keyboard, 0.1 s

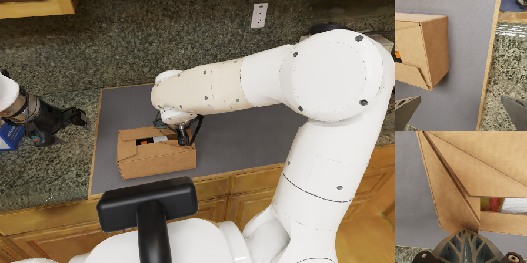R -60 549 604, -4 82 57, -97 9 -21, 0. L -346 505 511, 25 89 37, -91 34 -21, 84. Camera 735, 0 69 72, 100 0 0

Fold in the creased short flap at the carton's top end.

R> f8 w1
